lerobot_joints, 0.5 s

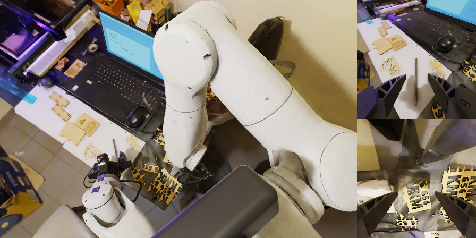R joints -160 101 113 -125 1 14 19, 186 -64 42, 0 0 -100, -32 95 0, 89. L joints 118 -103 -94 -125 42 46 -44, 348 147 64, 61 -20 -76, -31 -95 0, 61. Camera 113 7 848, 26 -19 -95, -59 -81 0
{"right_j1.pos": -160.0, "right_j2.pos": 101.2, "right_j3.pos": 113.3, "right_j4.pos": -125.2, "right_j5.pos": 0.6, "right_j6.pos": 13.9, "right_j7.pos": 18.6, "right_grip.pos": 99, "left_j1.pos": 118.0, "left_j2.pos": -103.2, "left_j3.pos": -93.8, "left_j4.pos": -125.2, "left_j5.pos": 41.7, "left_j6.pos": 46.4, "left_j7.pos": -44.4, "left_grip.pos": 68}

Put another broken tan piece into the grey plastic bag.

{"right_j1.pos": -162.0, "right_j2.pos": 101.5, "right_j3.pos": 111.8, "right_j4.pos": -124.4, "right_j5.pos": -0.4, "right_j6.pos": 14.9, "right_j7.pos": 17.9, "right_grip.pos": 100, "left_j1.pos": 118.0, "left_j2.pos": -103.2, "left_j3.pos": -93.8, "left_j4.pos": -125.2, "left_j5.pos": 41.7, "left_j6.pos": 46.4, "left_j7.pos": -44.4, "left_grip.pos": 66}
